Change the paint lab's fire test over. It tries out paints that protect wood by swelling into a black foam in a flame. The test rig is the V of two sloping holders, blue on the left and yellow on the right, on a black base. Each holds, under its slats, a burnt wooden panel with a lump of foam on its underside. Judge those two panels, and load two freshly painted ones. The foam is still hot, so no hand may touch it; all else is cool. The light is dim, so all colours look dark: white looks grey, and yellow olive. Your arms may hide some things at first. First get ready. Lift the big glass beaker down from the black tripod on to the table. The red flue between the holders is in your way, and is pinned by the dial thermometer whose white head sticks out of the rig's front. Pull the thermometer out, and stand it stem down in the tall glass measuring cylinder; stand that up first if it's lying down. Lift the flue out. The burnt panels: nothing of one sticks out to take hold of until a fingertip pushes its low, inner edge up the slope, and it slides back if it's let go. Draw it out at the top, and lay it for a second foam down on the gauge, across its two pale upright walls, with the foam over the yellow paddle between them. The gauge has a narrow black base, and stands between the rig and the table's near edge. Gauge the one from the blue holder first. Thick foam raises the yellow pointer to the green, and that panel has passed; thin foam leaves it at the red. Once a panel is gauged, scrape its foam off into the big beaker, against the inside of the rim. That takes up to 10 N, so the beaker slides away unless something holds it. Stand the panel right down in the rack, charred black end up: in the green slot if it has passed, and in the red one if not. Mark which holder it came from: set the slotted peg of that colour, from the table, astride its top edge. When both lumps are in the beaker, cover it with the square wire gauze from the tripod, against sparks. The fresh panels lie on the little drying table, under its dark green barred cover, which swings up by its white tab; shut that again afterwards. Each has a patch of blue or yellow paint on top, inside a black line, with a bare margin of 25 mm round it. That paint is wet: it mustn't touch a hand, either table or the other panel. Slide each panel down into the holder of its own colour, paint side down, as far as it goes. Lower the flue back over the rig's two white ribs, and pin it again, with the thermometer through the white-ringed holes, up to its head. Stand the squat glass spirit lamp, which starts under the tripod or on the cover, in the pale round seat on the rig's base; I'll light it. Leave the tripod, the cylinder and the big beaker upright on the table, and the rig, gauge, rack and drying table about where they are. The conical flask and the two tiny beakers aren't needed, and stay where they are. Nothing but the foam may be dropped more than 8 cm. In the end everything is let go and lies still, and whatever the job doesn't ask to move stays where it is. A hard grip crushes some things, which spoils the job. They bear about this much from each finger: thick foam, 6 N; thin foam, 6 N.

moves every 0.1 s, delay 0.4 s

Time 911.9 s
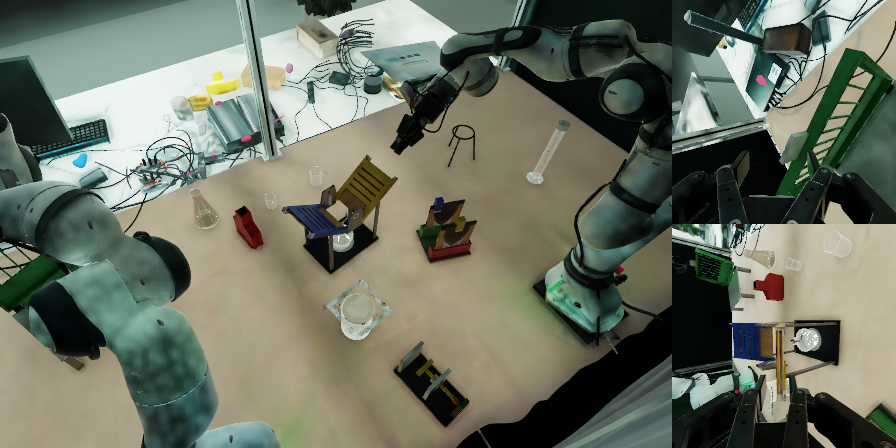C553 R544719479436557448544582537029e657627432 L290698410442581509580558487070e418642324

L505518502502500497500
L505507502503500497500
L505502503503500497500
L504501503503501498500
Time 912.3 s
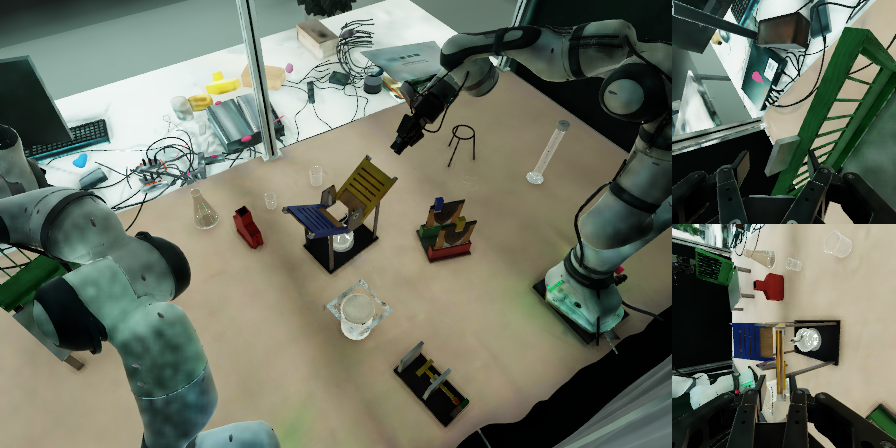C553 R544719479436557448544582537029e657627432 L288708409441581507579559485070e417645326

L504501503503501498500
L516502496502501498500
L527503489
L537503481501501499500
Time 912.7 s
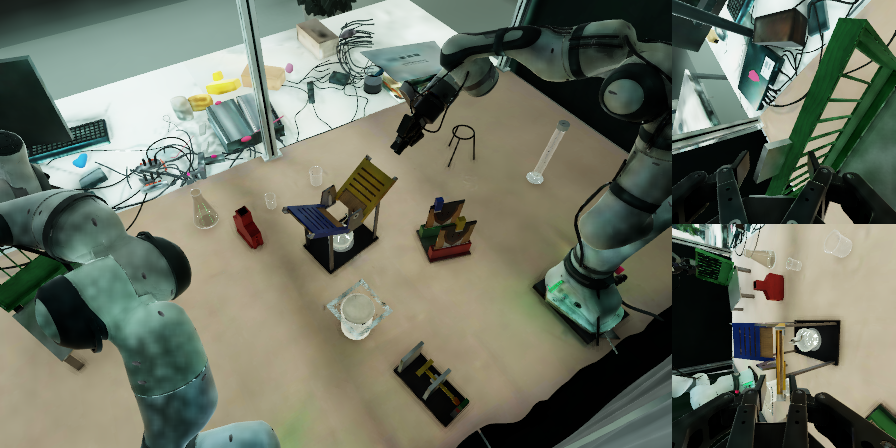C553 R544719479436557448544582537029e657627432 L288711409442581507580559486070e417646327

L544501476
L548500470500500501500
L551502468
L551505467
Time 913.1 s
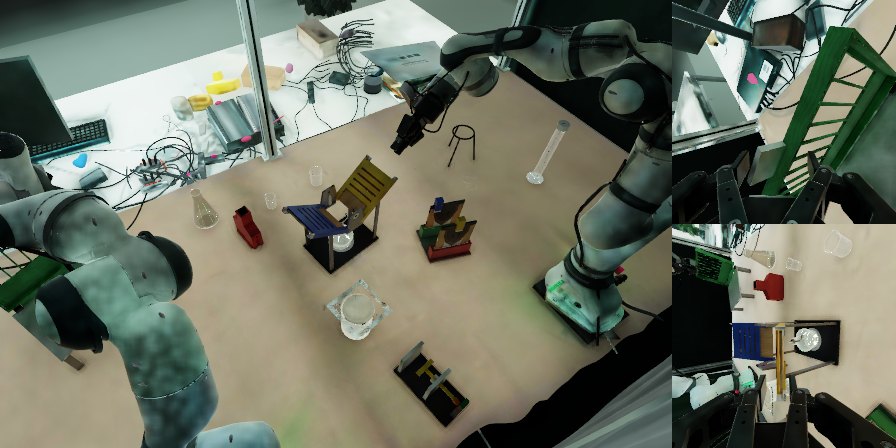C553 R544719479436557448544582537029e657627432 L290712410442581509580559487070e419644326

L551507467500501499500
L550509467
L549511467501501499500
L548513467501500499500
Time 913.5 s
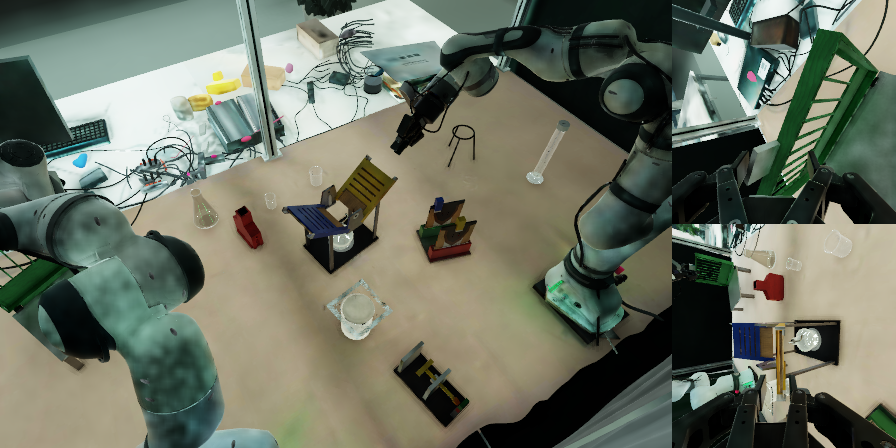C553 R544719479436557448544582537029e657627432 L300710404440579509578561487070e426636320

L546515468501500499500
L545517469501501499500
L543517471502501499500e491482441
L542518473502501499500
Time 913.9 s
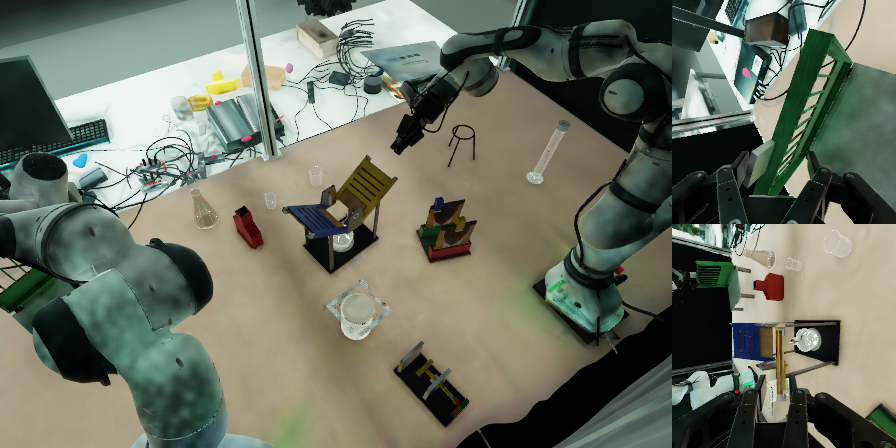C553 R544719479436557448544582537029e657627432 L311711397438578509577562487070e432629310

L540518474502501500500
L540519473
L540520473501500500500
L529513479
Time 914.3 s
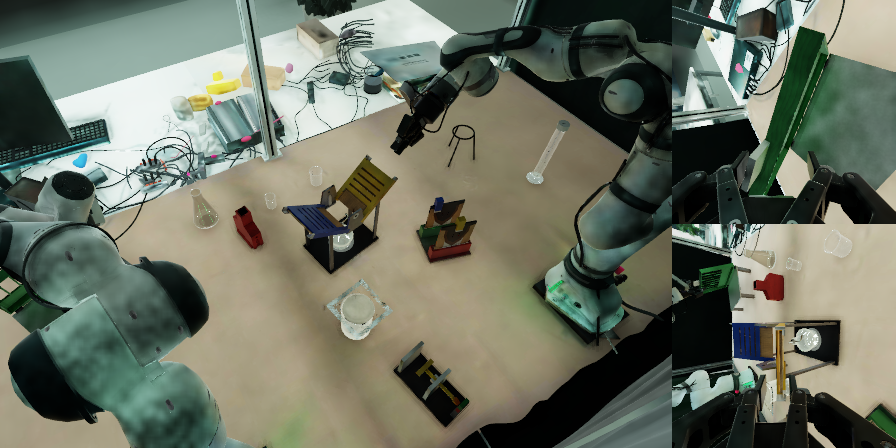C553 R544719479436557448544582537029e657627432 L323717389437577509576564487070e433624298

L526515479501499501500
L524518478
L520517478500498503500
L520522478500498503500
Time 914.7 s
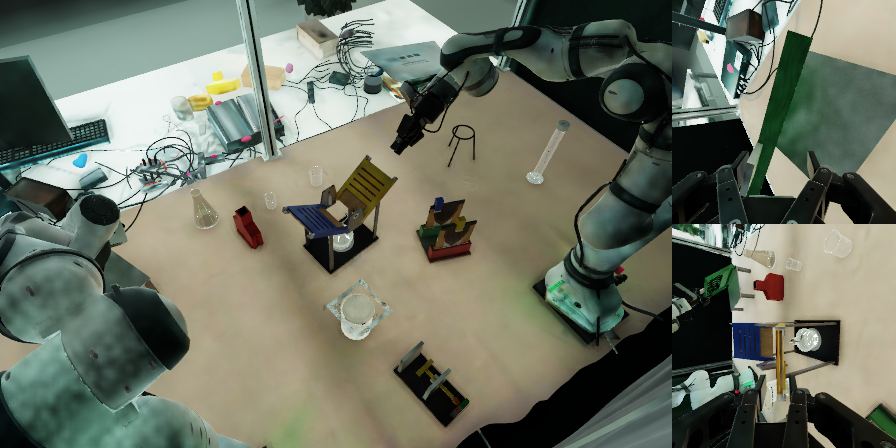C553 R544719479436557448544582537029e657627432 L334724383437577511575564486070e431621287

L518525477500498504500
L514522479500498504500
L512526480500498504500
L511528481500498504500
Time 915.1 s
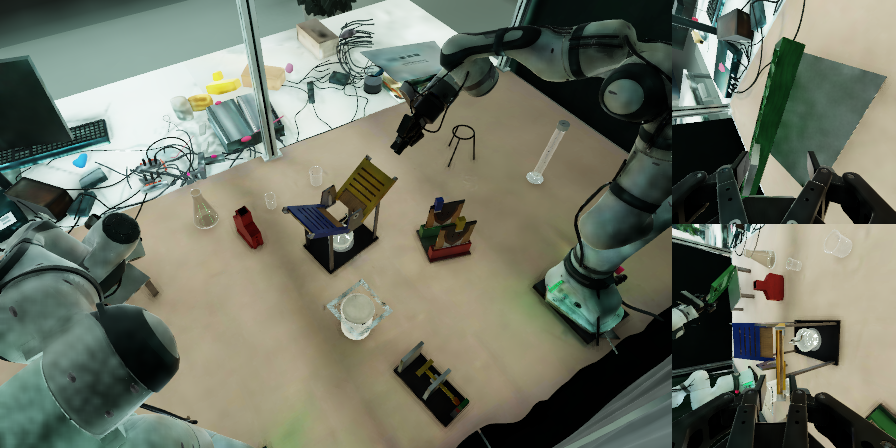C553 R544719479436557448544582537029e657627432 L343731379436576512575565487070e429621281

L507526484500498504500
L504531486500498504500
L501532489500499505500
L500532492500499505500
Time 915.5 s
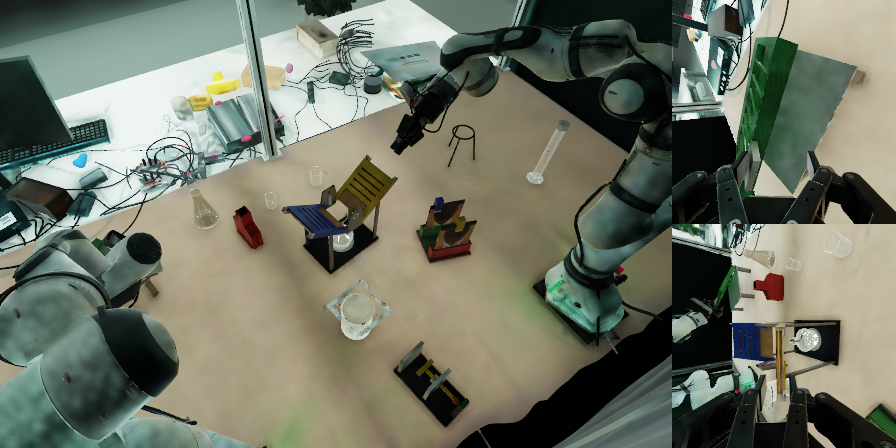C553 R544719479436557448544582537029e657627432 L350740374435575512574566487070e429621281

L496524495499499504500
L494520498499499504500
L492517500500500504500
L491515501500500504500
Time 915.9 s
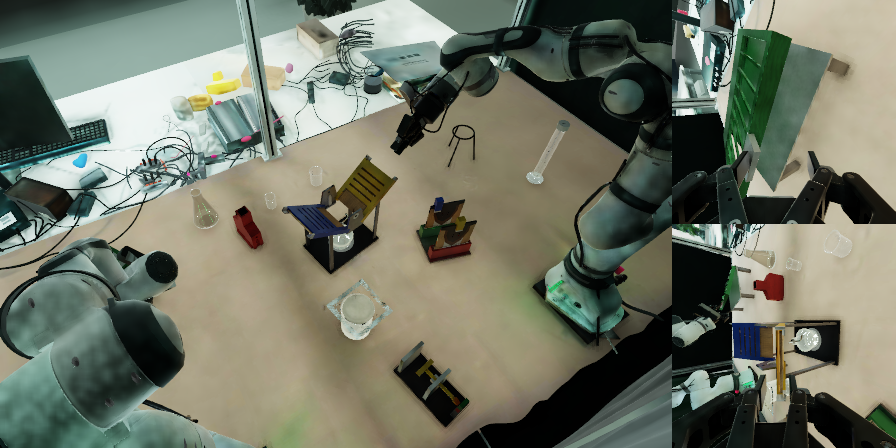C553 R544719479436557448544582537029e657627432 L355750370434574512573567488070e430621284

L490513501500500504500
L489510502500500504500
L489508503500500504500
L488507504500500503500
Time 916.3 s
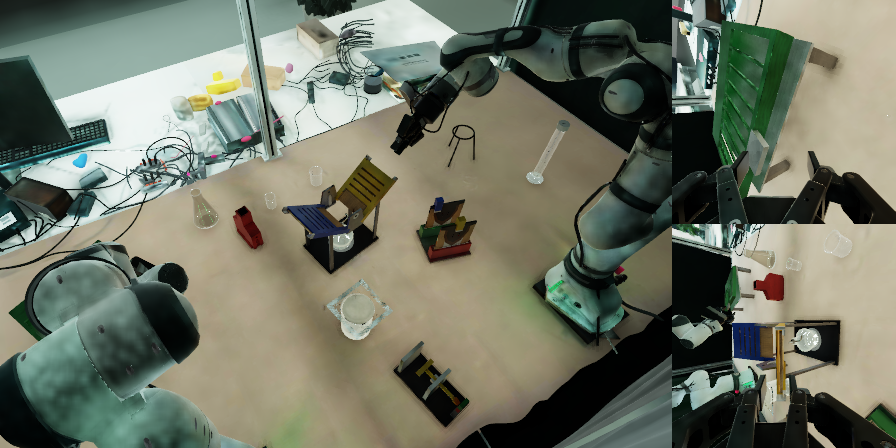C553 R544719479436557448544582537029e657627432 L357757368433574511573568488070e433622292

L488506505500500503500
L488505506500501504500
L487503506500501504500
L487500507500501503500
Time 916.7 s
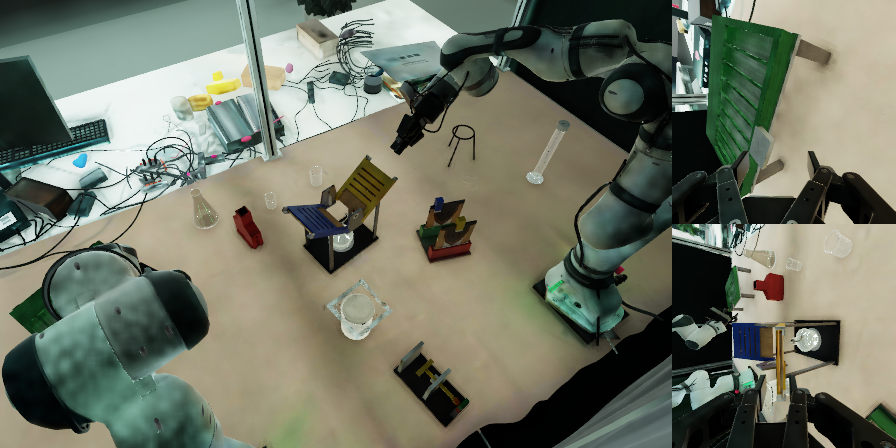C553 R544719479436557448544582537029e657627432 L358761366433573511572568488070e434623297

L486498507501501503500
L485496507501501503500
L486495507501500503500
L486496506
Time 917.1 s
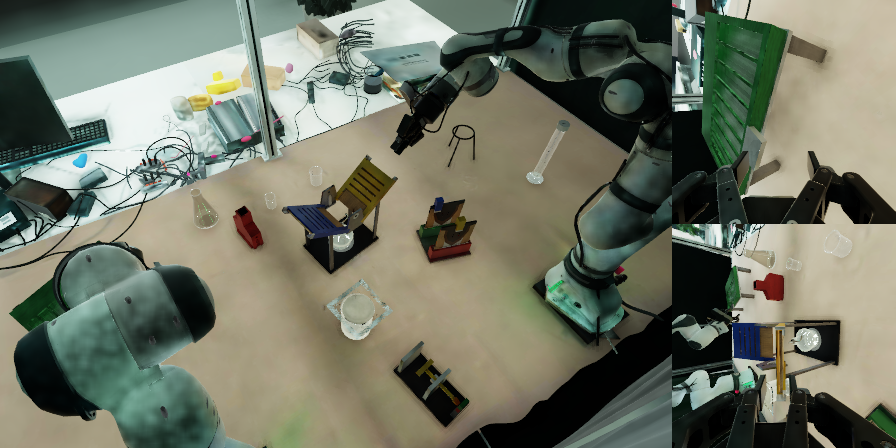C553 R544719479436557448544582537029e657627432 L359764366432573510572569488070e435624300

L488497505
L492498504
L496500502
hold
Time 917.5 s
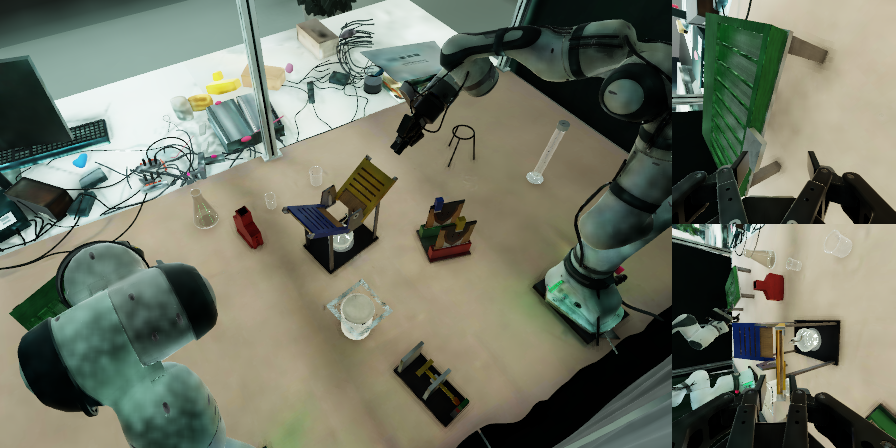C553 R544719479436557448544582537029e657627432 L358764366432572511571569489070e436624301

hold
hold
hold
hold
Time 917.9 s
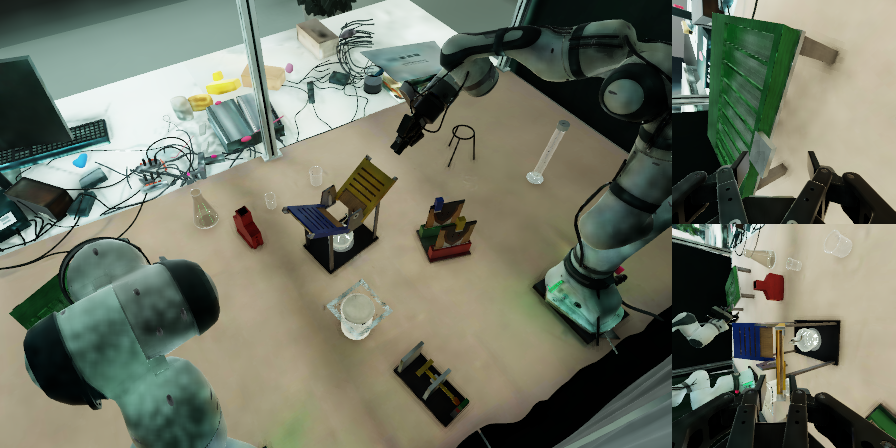C553 R544719479436557448544582537029e657627432 L355763368430571511570571489070e436625303

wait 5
L513498491
L526497483
L530497480
L539491486501498498492
L544486494503496497492
L543481508504494494494
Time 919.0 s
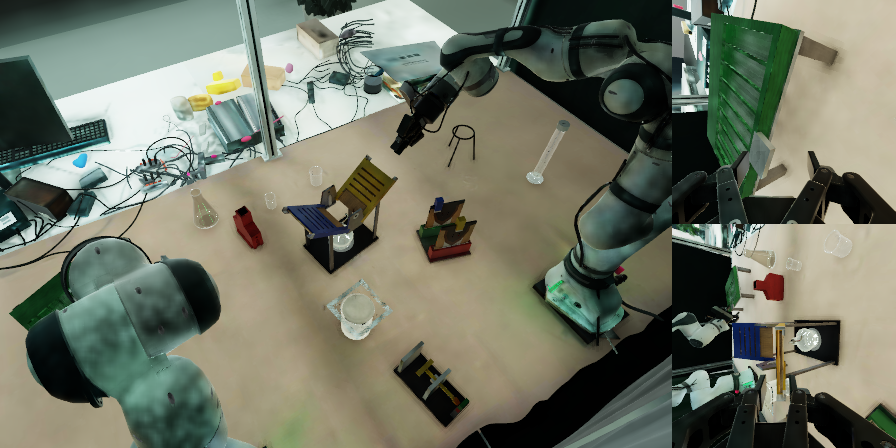C553 R544719479436557448544582537029e657627432 L356764367430571511570570488070e436625303

L540480517504493493500
L534479523503492492500
L524484517501493494500
L521484520501493494500
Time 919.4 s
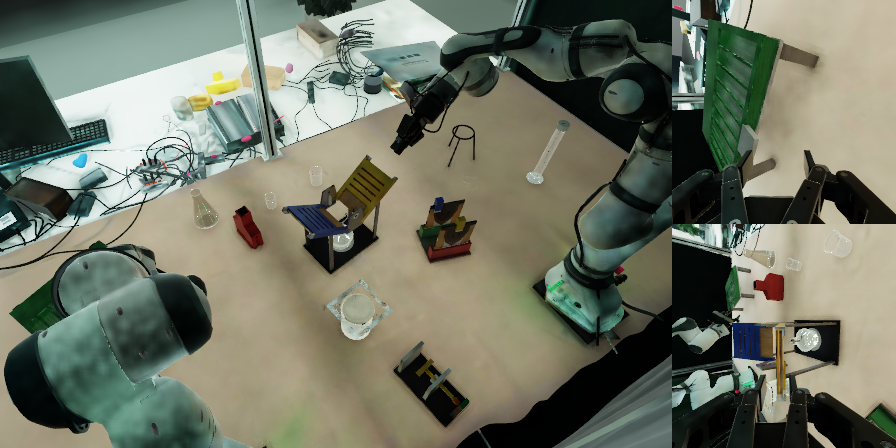C553 R544719479436557448544582537029e657627432 L365763366432572512572569492062e435622295

L521484523501492494500
L524483528502492493500
L519486522501494495500
L519486523501493495500
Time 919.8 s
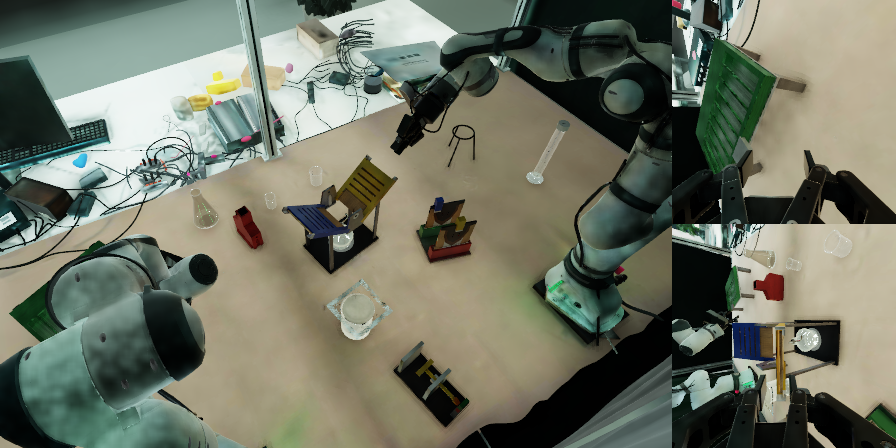C553 R544719479436557448544582537029e657627432 L376758374437577512578563501062e435621289

L520486524501492494500
L523485528501491493500
L518489523500494495500
L519491524499494495500
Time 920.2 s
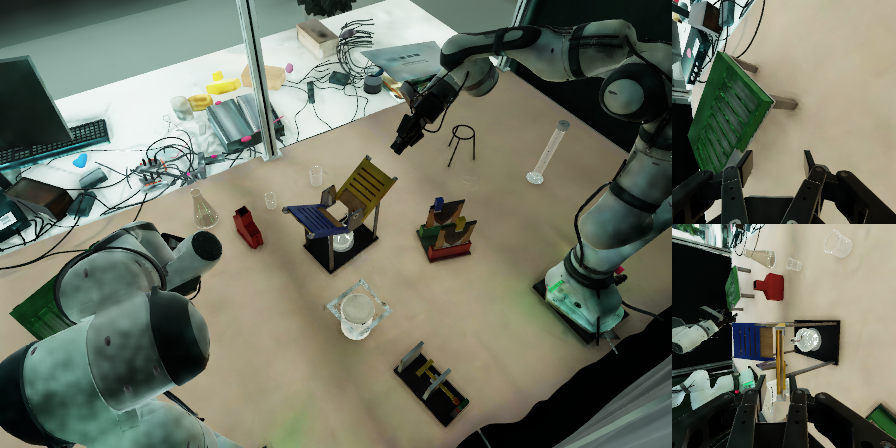C553 R544719479436557448544582537029e657627432 L382753383443581512582557509062e436621290

L521494526499492495500
L524494531500491494500
L518496525499493496500
L519498527499493495500
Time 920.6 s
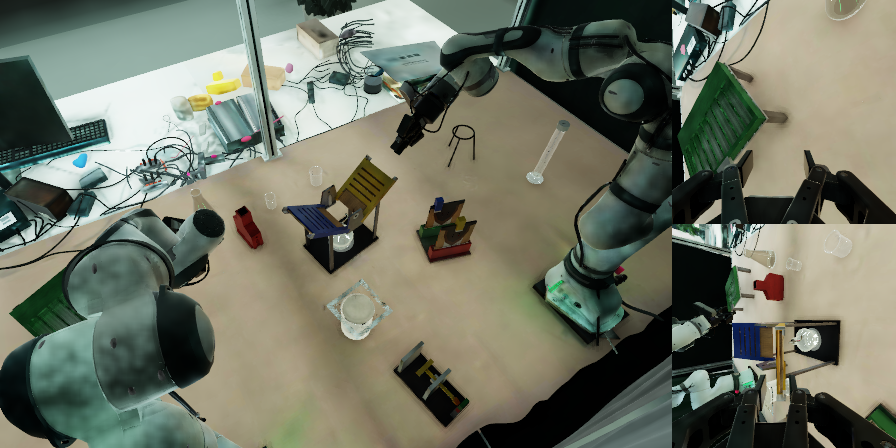C553 R544719479436557448544582537029e657627432 L389748392448585513585549518062e437621291

L520500528499492494500
L524500533500492493500
L518501525499494495500
L520503527499494495500
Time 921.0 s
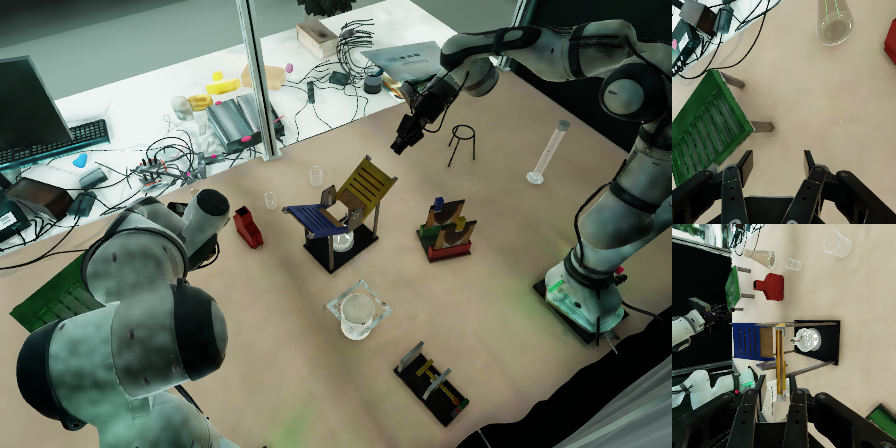C553 R544719479436557448544582537029e657627432 L396745401454588513587542527062e440622295

L522505529500492494500
L526505534501491493500
L520506527500493495500e511511525
L520508528499494495500e510513527
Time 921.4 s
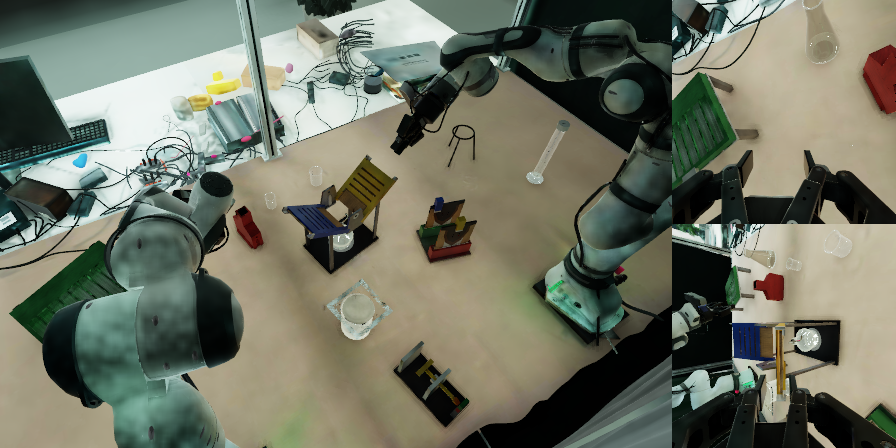C553 R544719479436557448544582537029e657627432 L402743411460590514588534534062e444623300

L521509530500492493500
L524510534501490491500
L519510527500492493500
L521511529500492493500
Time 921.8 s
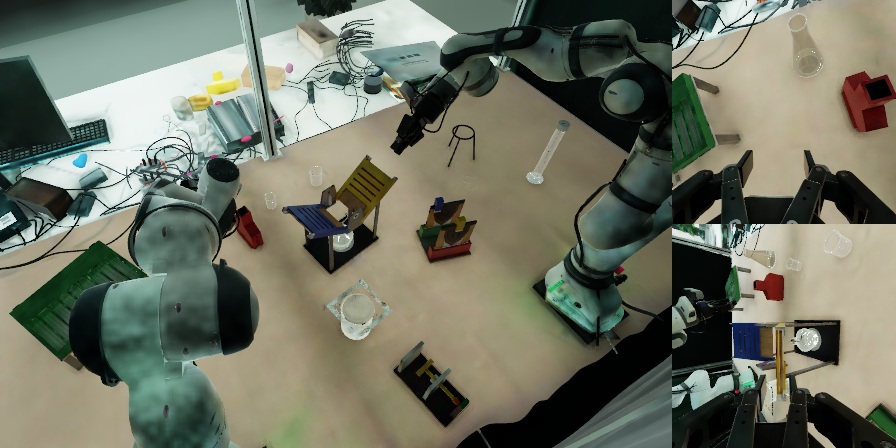C553 R544719479436557448544582537029e657627432 L410743420465592516587526541062e448626306

L523512531500491493500
L526511534501490492500
L522511529500492493500
L520511526500493493500
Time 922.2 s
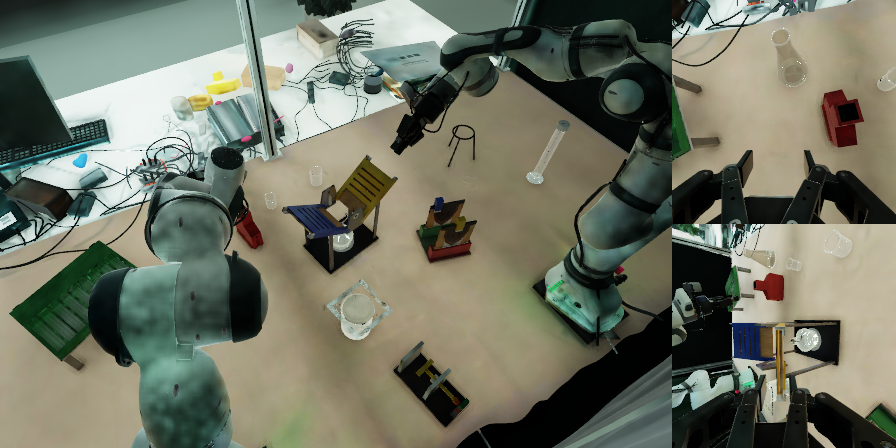C553 R544719479436557448544582537029e657627432 L416744430471594517586517548062e450629312

L517511522500493494500
L516510519499493494500
L515510516499494495500
L514509513498495495500
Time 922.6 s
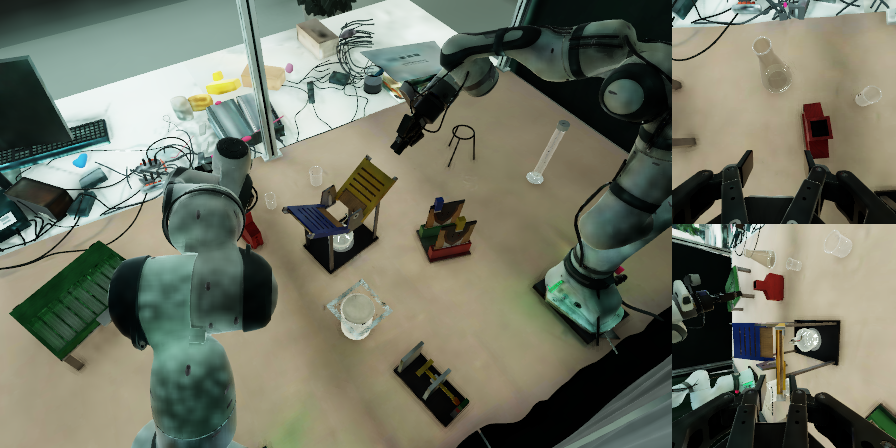C553 R544719479436557448544582537029e657627432 L423745439476595520583509555062e452633318

L512509510498496496500
L510509508498496496500
L510509507498496496500
L510509506498496496500
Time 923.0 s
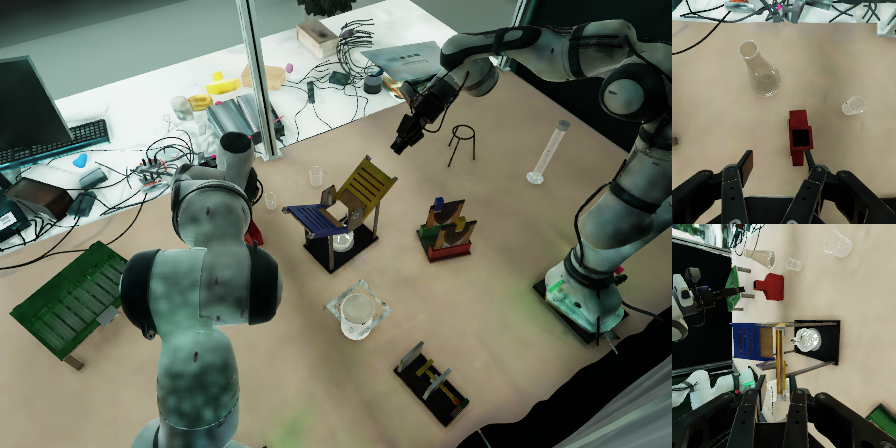C553 R544719479436557448544582537029e657627432 L426745445480596521581504559062e453636322

L510508506498497496500
L509508504497497497500
L508508502497498497500
L507508500497498498500
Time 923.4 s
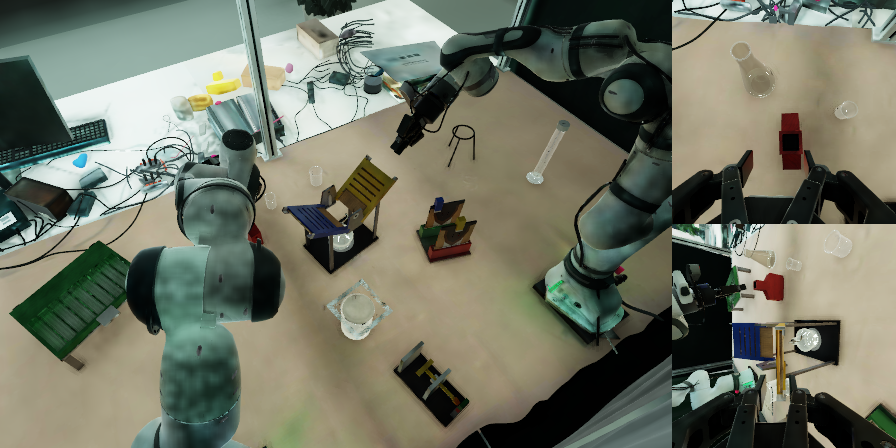C553 R544719479436557448544582537029e657627432 L428746449481596522579501561062e454637324

L506508498497498498500
L505508497497499498500
L505507497497499498500
L505507497497499498500
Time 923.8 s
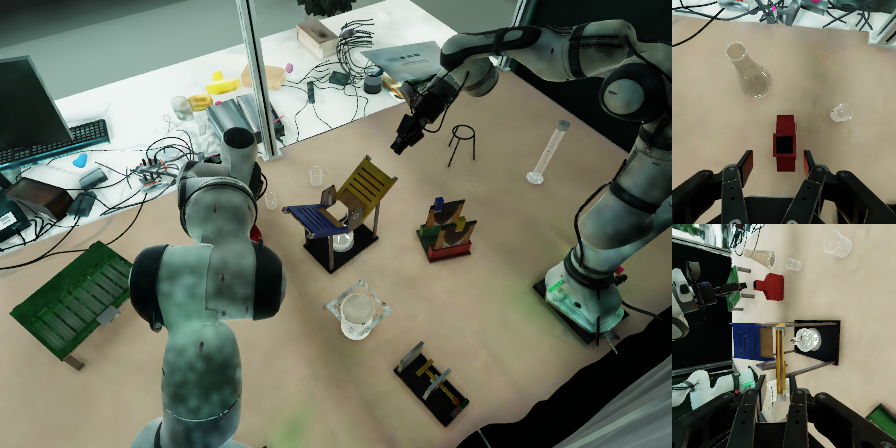C553 R544719479436557448544582537029e657627432 L429746450482596523579500562062e454638325

L505506498497499498500
L503505499
L501502500
hold
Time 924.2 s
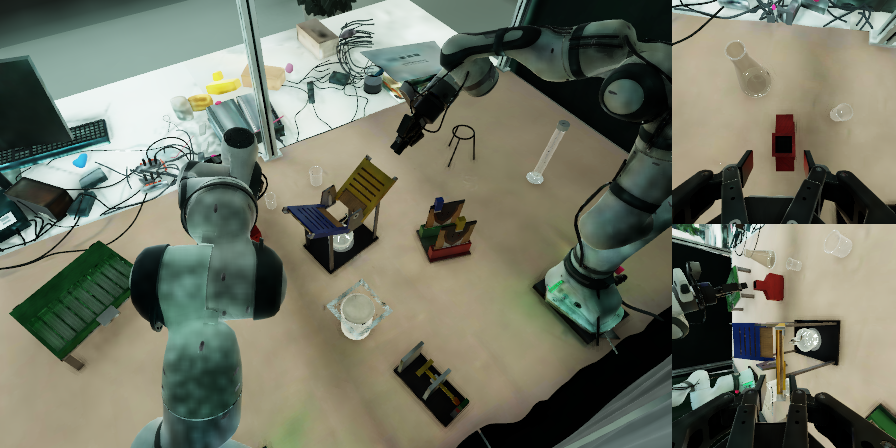C553 R544719479436557448544582537029e657627432 L430747450482596522578500563062e454639325

hold
hold
hold
hold
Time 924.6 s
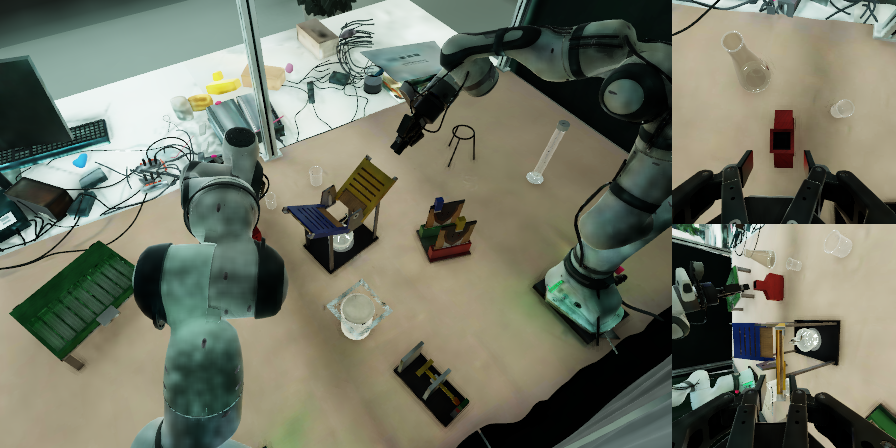C553 R544719479436557448544582537029e657627432 L431748450483597520577500564062e455639326

hold
hold
L500508502
L498516506
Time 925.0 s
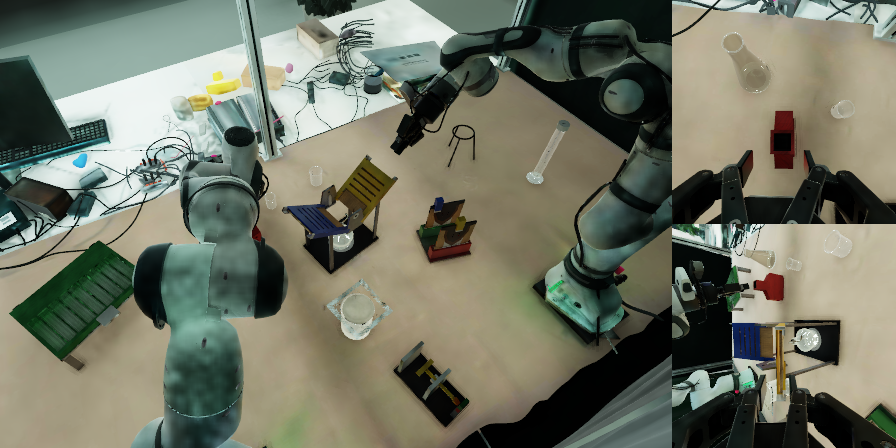C553 R544719479436557448544582537029e657627432 L431748450483597520577500563062e455640326

L496524508
L495527509
L495525511
L496517511
L497513511
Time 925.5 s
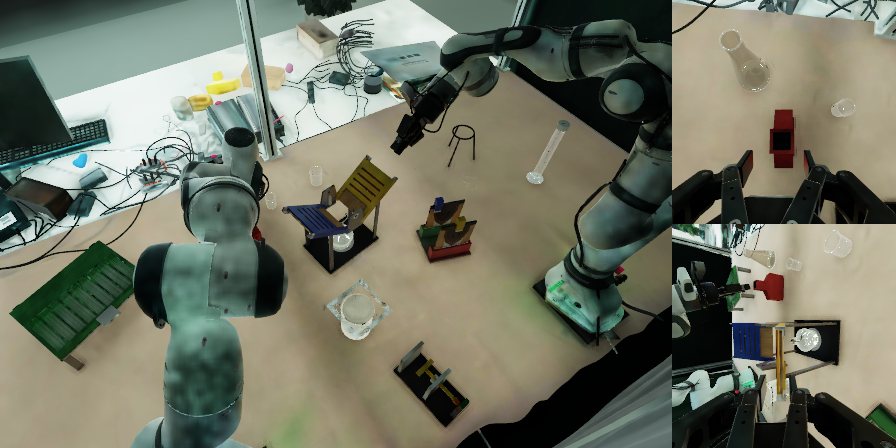C553 R544719479436557448544582537029e657627432 L431750450484597519578500563062e454640327

L497510510
L497510510
L497510509
L497511509
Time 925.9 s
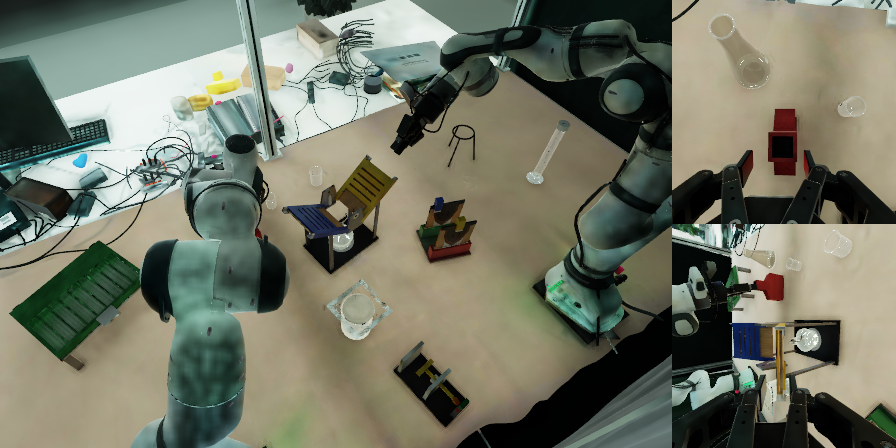C553 R544719479436557448544582537029e657627432 L430757450484597517577501563062e455643330

L498511509
L498509509
L498506509
L498504508
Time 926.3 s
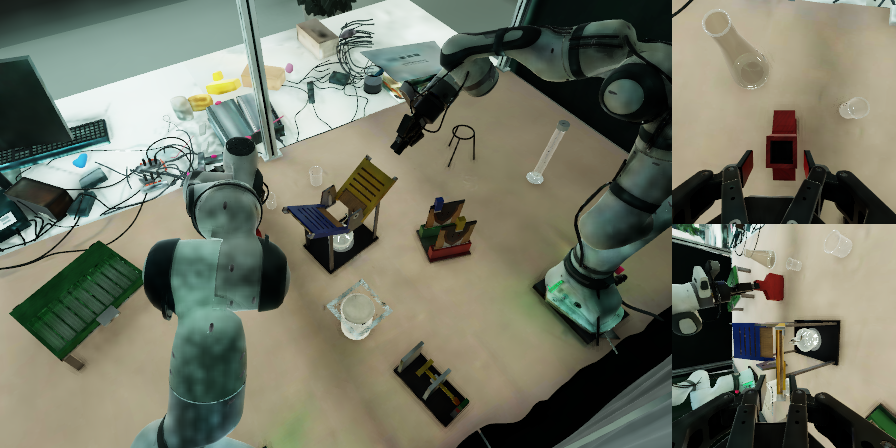C553 R544719479436557448544582537029e657627432 L429759451484597517577501563062e455645332

L499502507
L499501507
L499501507
L499501507
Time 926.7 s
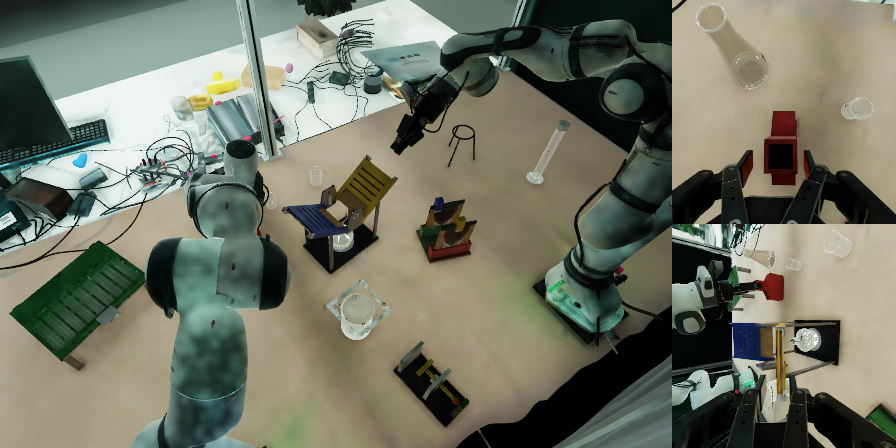C553 R544719479436557448544582537029e657627432 L429762452484597517577501563062e455646333

L499501505
L499501503
L500501501501500500460
L500500500500500500460
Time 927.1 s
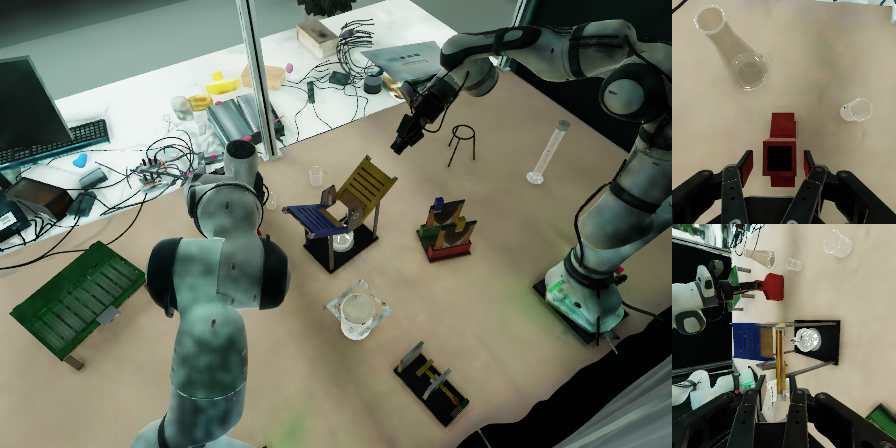C553 R544719479436557448544582537029e657627432 L429762453484597518577501563062e455647333

L500500500500500500460
L500499499500500500460
L500499499500500500462
L500499499500500500464
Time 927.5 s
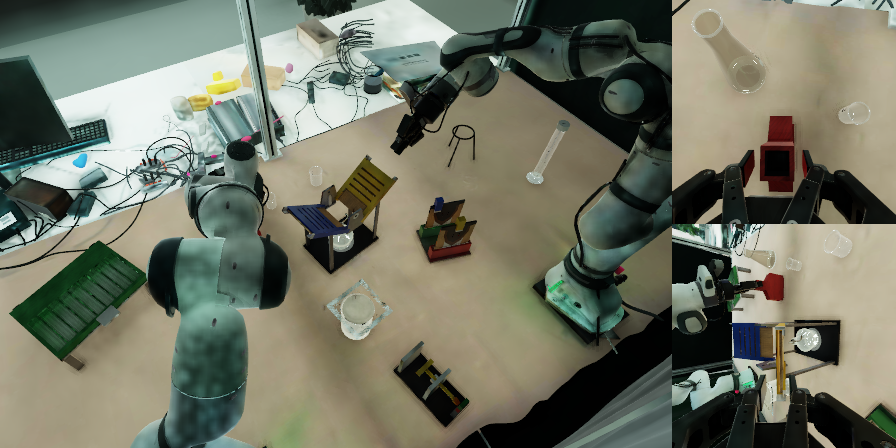C553 R544719479436557448544582537029e657627432 L428762454484597520578500563054e455647334

L500499499500500500464
L500499499500500500464
hold
hold
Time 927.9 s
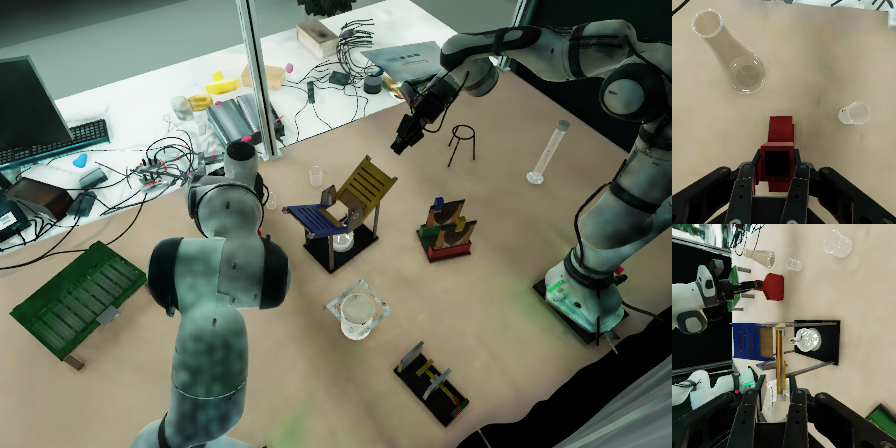C553 R544719479436557448544582537029e657627432 L428762454484597520578500563037e455647334

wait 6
L501477499
L501454499
L506433498
L510419495
L513415492497500501490
L515417491496500501490
L515420491496499501490
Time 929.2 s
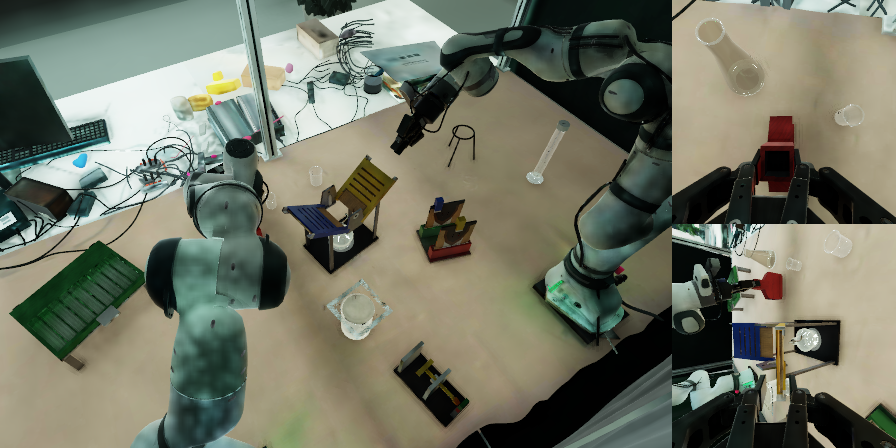C553 R544719479436557448544582537029e657627432 L429757455484596521578499563037e454645332

L513423492497499502490
L512425493497498503490
L512425493497498503490
L515428494497497503490
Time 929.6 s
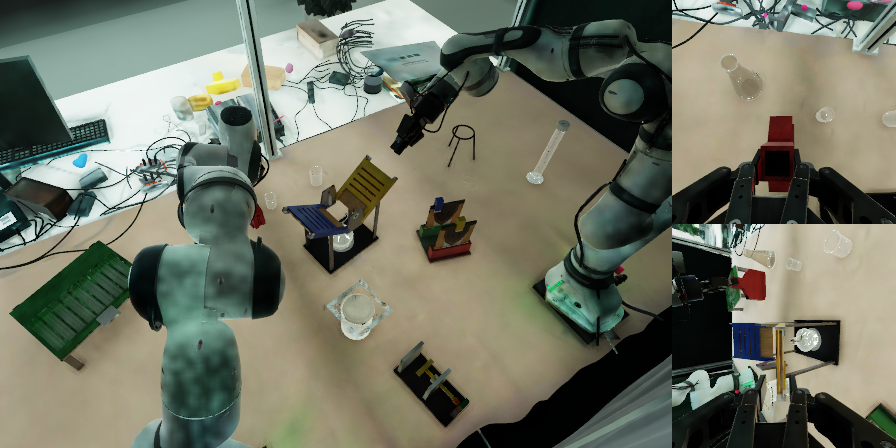C553 R544719479436557448544582537029e657627432 L434733455487597521579497562037e453638325

L518431495497497503490
L524440495497496503490
L530447495497496503490
L535460495497496503490
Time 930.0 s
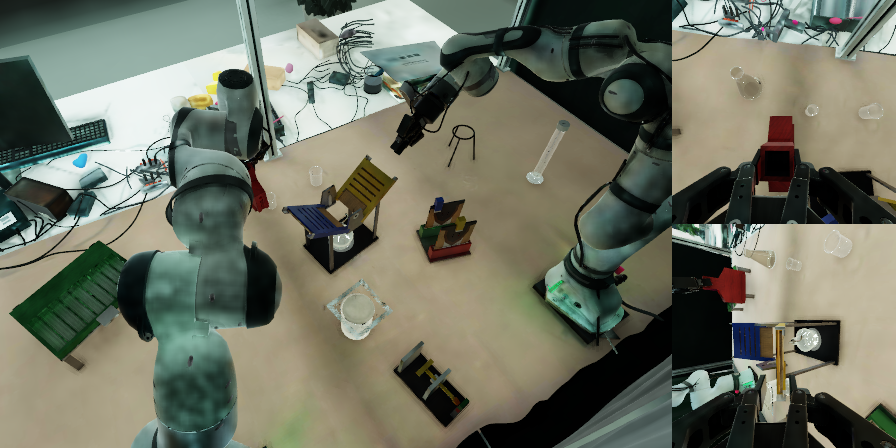C553 R544719479436557448544582537029e657627432 L439711454488597520579497561037e453634320

L538469496497496502490
L533480498498496503490
L534488500498496503490
L536494500497496503490
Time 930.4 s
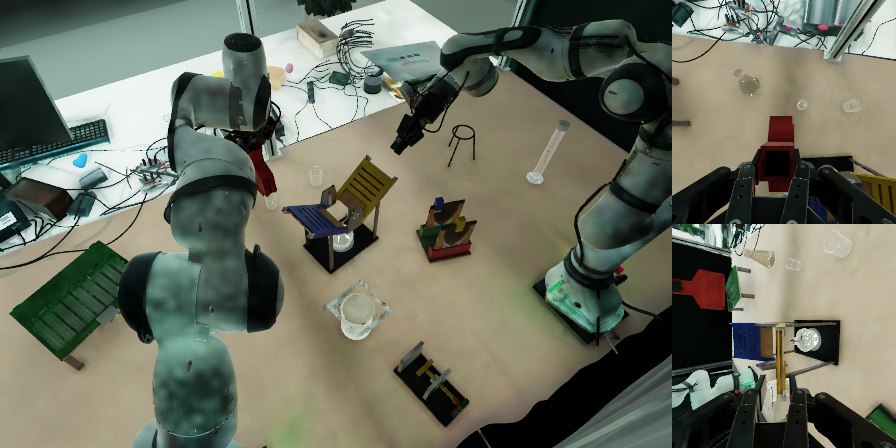C553 R544719479436557448544582537029e657627432 L448693452489598519579497561037e454633319

L539496500497496503490
L542497500497496503490
L544498500498496502490
L545498499498496502490
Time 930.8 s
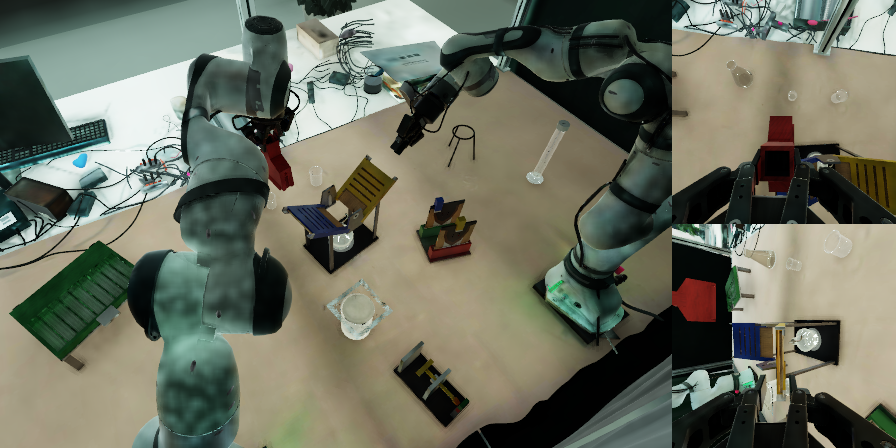C553 R544719479436557448544582537029e657627432 L460686450490598517579497561037e457634319

L532498500498496502490
L532501500498496502490
L534504500498496501490
L540506499498496501490
